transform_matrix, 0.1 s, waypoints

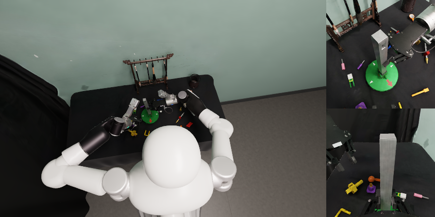R 508 94 180, -4 97 -24, 100 5 1, 20. L 410 170 203, 47 -33 -82, -57 -82 0, 29. Camera -40 21 1267, 43 -2 -90, -10 -99 -2
right matrix: -0.018 0.999 -0.044 0.508 0.242 0.047 0.969 0.094 0.970 0.007 -0.243 0.180; gripper: 0.020
left matrix: 0.672 -0.570 0.473 0.410 -0.466 -0.821 -0.330 0.170 0.576 0.001 -0.817 0.203; gripper: 0.029

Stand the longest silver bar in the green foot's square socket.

right matrix: -0.020 0.999 -0.035 0.508 0.248 0.039 0.968 0.094 0.969 0.010 -0.248 0.180; gripper: 0.000
left matrix: 0.671 -0.570 0.473 0.408 -0.465 -0.821 -0.330 0.170 0.577 0.001 -0.817 0.201
